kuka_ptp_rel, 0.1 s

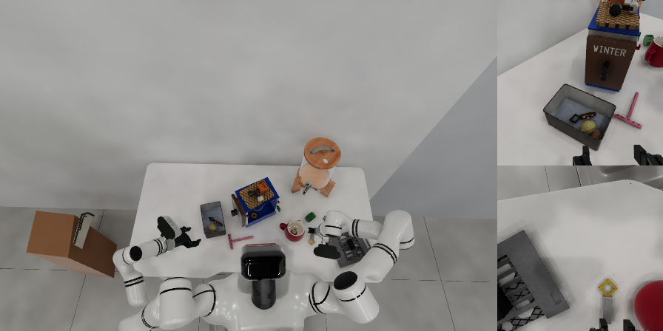R joints 44 65 -159 -107 52 56 -92, 305 -268 81, 24 -3 -97, 23 97 2, 23. L joints 10 -101 69 105 -72 -88 60, 285 268 160, 42 -49 -77, -76 -66 0, 62. Camera -93 44 1396, 50 -1 -87, -3 -100 0

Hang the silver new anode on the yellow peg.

R: PTP_REL {A1 -0.32, A2 0.36, A3 -0.21, A4 0.60, A5 -0.48, A6 -0.36, A7 -0.11}
